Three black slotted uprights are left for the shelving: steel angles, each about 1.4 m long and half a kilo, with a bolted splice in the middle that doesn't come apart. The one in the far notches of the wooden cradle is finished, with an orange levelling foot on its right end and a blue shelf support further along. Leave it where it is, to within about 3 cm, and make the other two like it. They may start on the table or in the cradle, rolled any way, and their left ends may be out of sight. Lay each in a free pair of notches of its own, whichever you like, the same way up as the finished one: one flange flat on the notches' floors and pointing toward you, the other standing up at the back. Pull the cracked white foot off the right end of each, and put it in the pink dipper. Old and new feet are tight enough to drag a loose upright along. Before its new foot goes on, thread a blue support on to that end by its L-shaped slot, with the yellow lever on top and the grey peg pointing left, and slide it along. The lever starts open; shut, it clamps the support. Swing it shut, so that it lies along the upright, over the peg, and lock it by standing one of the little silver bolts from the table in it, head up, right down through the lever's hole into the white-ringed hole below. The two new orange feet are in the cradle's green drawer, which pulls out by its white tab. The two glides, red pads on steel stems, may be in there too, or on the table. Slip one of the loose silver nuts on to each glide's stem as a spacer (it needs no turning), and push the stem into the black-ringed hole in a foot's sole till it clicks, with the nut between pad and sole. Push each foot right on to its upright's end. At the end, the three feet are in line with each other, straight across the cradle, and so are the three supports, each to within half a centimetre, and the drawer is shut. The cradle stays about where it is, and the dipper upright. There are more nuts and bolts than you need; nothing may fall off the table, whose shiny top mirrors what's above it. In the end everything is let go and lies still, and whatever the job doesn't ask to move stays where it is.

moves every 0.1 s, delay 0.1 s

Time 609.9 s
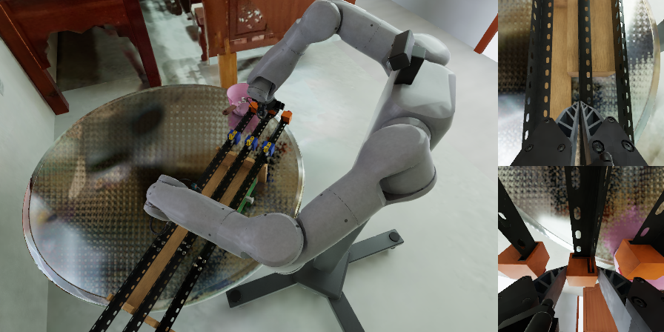C552 R525710495522585547410500543040e553590455 L457710357513595529591500458002e516632303

R498500495
R497500494
R496500493
R496500492
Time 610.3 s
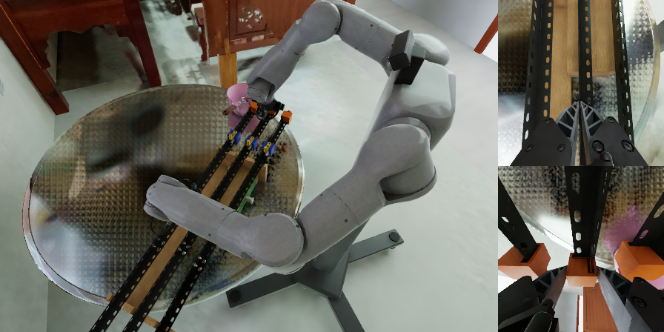C552 R525710494523585548410500543040e553590454 L457710357513595529591500458002e516632303

R496501493
R497501494
R497501494 L502501501
R497500495 L502500502
R497500495 L501500502
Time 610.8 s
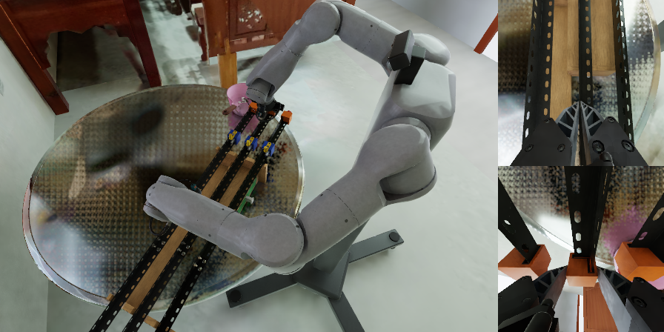C552 R525710493523585548410500543040e552591454 L457710356512595529591501459002e516632303

R497500495 L501501502
R497500495 L502500502
R497500495 L502500502
R497500495 L501501502
R497500495 L502501502
R497500495 L502501502
R497500495 L502501502
R497500495 L502501502
R499500500 L502501502
R501500503 L502501502
R502500506 L502501502
R502499505 L502500502
R503499507 L502500502
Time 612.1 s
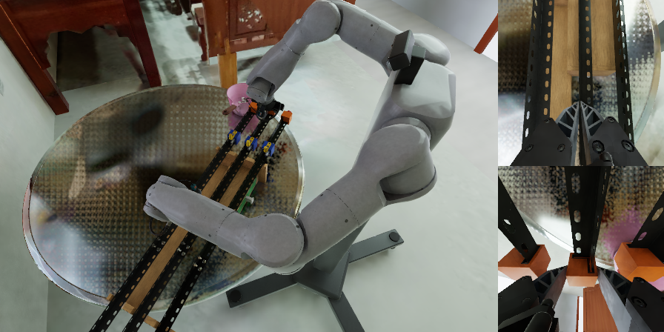C552 R525710494522586547410500543040e553590455 L457710356512595528591501459002e516632303

R504500507 L502500502
R504500508 L501500502
R504500507 L501500502
R504500507 L501500502
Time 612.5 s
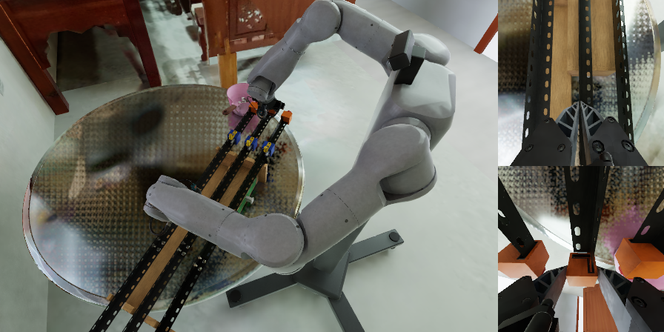C552 R525710496522586547410500543040e553590456 L457710356512595528591501459002e516632303

R504500507 L501500502
R503500505 L501500502
R502500503 L501500502
R501500502 L501500502
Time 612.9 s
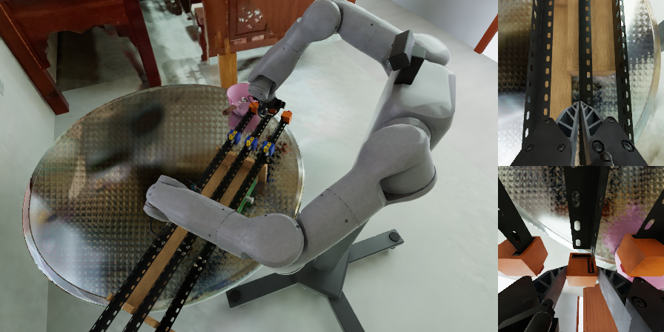C552 R526710497522586547410500543040e554590456 L457710356512595528591501459002e516632303

R501500502 L501500502
R501500502 L501500502
R501500502 L501500502
R501500502 L501500502
L501500502
L501500502
L501500502
L501500502
L501500502
L501500502
L501500502
L501500502
R499500496 L501500502
R497500492 L501500502
R496500489 L501500502
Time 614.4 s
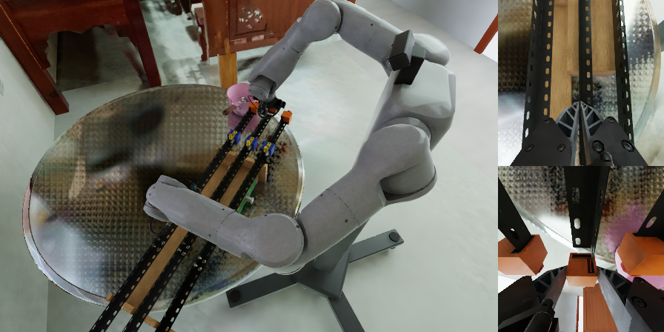C552 R526710497522585547410500543040e554590456 L457710356512595528591501459002e516632303

R496500489 L501500502
R498500492 L501500502
R498501494 L501500502
R498501494 L501500502
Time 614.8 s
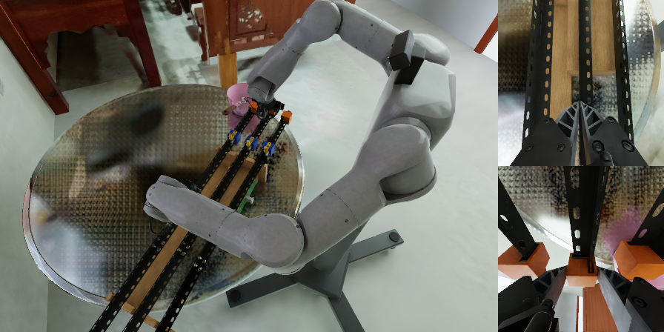C552 R525710494522585547410500543040e553590455 L457710356512595528591501459002e516632303

R498500494 L501500502
R498499494 L501500502
R497500493 L501500502
R497500492 L501500502
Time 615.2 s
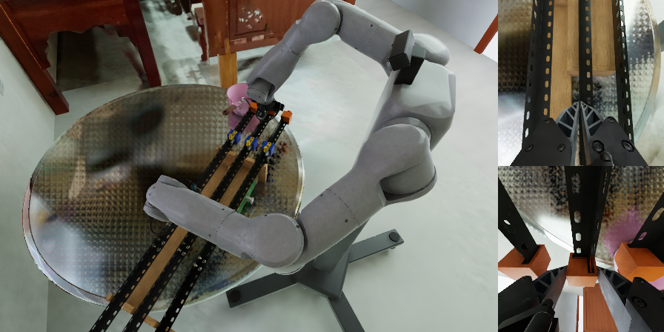C552 R525710494522585548410500543040e553590454 L457710356512595528591501459002e516632303

R497500492 L501500502
R497500492 L501500502
R497500492 L501501502
R497500492 L501501502
R497500492 L501500502
R497500492 L501500501
R497500492 L501500502
R497500492 L501501502
R497500492 L501501501
R497500492 L501500501
R497500492 L501500502
R497500492 L501501502
R497500492 L501501501
R499500497 L501500502
R500500500 L501500502
R501500503 L501500502
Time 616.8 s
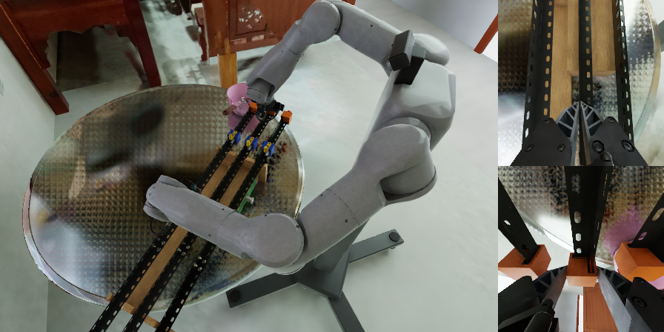C552 R525710493523585548410500543040e552591454 L457710356512595528591501459002e516632303

R501500502 L501500502
R502499504 L501500501
R503499504 L501500501
R503499505 L501500502
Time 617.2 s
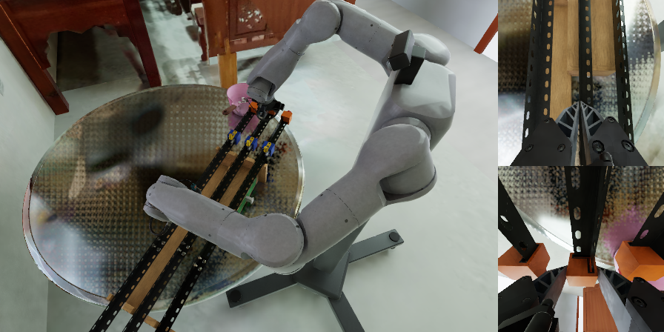C552 R525710495522585547410500543040e553590455 L457710356512595528591501459002e516632303

R502500504 L501500502
R502500505 L501500501
R502499504 L501500501
R501499502 L501500502
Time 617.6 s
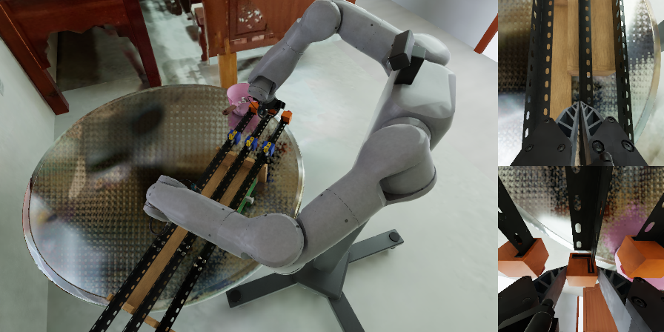C552 R526710496522585547410500543040e553590456 L457710356512595528591501459002e516632303

L501500502
L501500501
L501500501
L501500502
L501500502
L501500501
L501500501
L501500502
L501500502
L501500501
L501500501
L501500502
L501500502
L501500501
R499500497 L501500502
R497500493 L501500502
R496500491 L501500501
R496500491 L501500501
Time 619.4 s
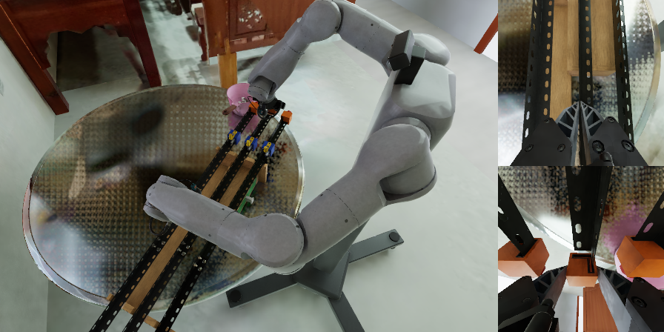C552 R526710495522585547410500543040e553590456 L457710356512595528591501459002e516632303

R498500494 L501500502
R498501495 L501500502
R498501495 L501500501
R498500495 L501500501
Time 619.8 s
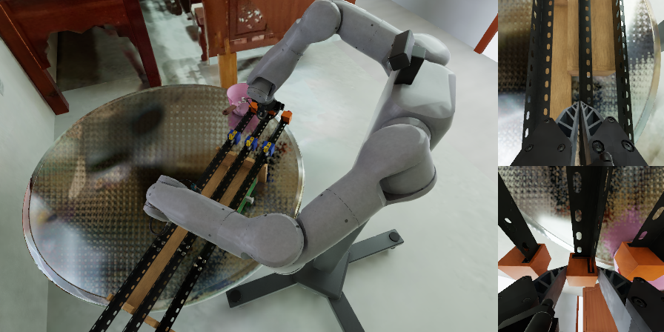C552 R525710494522585547410500543040e553590454 L457710356512595528591501459002e516632303

R497501494 L501500502
R496501492 L501500502
R496501492 L501500501
R496501492 L501500501
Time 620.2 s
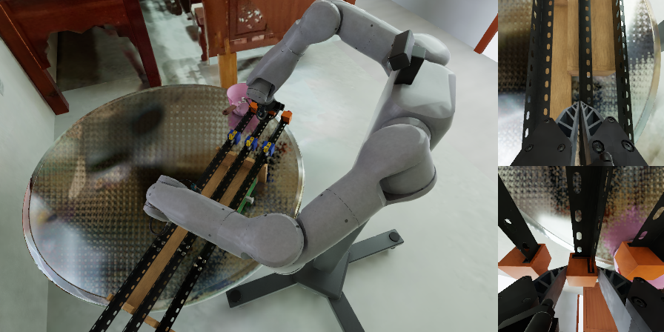C552 R525709494523585548410500543040e553590454 L457710356512595528591501459002e516632303

R496501492 L501500502
R496501492 L501500502
R496502492 L501500501
R496502492 L501500502
R496501492 L501500502
R496501492 L501500501
R496502492 L501500501
R496502492 L501500502
R496501492 L501500502
R496501492 L501500501
R496502492 L501500502
R496502492 L501500502
R498501496 L501500502
R499501500 L501500502
R501502502 L501500502
R501501502 L501500502
R502500504 L501500501
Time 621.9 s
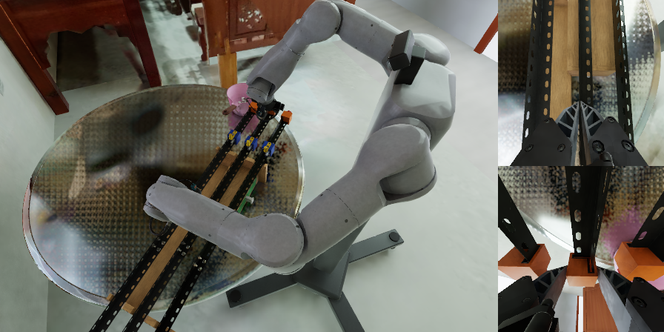C552 R525710494522585547410500543040e553590455 L457710356512595528591501459002e516632303

R502500505 L501500501
R503500506 L501500502
R502500505 L501500502
R503500505 L501500502
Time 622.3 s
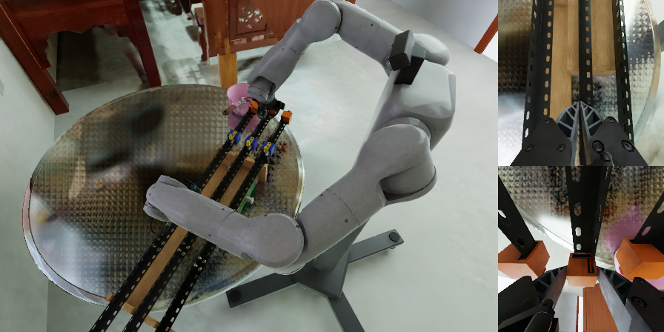C552 R525710495522585547410500543040e553590455 L457710356512595528591501459002e516632303

R502500505 L501500502
R502500503 L501500502
L501500502
L501500502
